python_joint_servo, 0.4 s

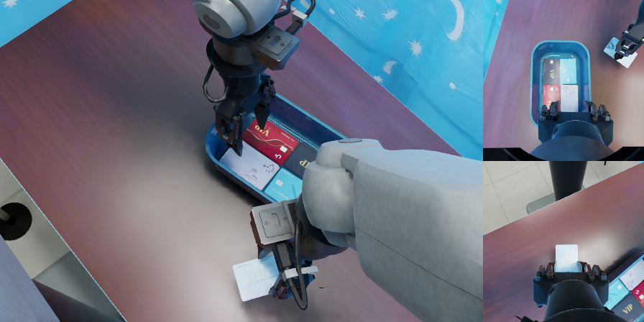R joints 48 64 -126 108 16 8 -35, 293 -147 77, -23 7 -97, 41 91 -3, 53. L joints 137 77 -66 -93 -94 31 12, 406 23 103, -4 -20 -98, -97 -23 9, 60. Camera 174 -230 846, 24 29 -93, 76 -65 0
right.servo_j([0.838, 1.112, -2.194, 1.892, 0.287, 0.138, -0.613])
right.gripper.move(0.053)
left.servo_j([2.390, 1.346, -1.157, -1.624, -1.633, 0.548, 0.214])
left.gripper.move(0.060)

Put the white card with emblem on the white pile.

right.servo_j([0.798, 1.189, -1.970, 1.743, 0.768, -0.175, -0.729])
right.gripper.move(0.042)
left.servo_j([2.253, 1.208, -0.989, -1.704, -1.469, 0.418, 0.314])
left.gripper.move(0.076)
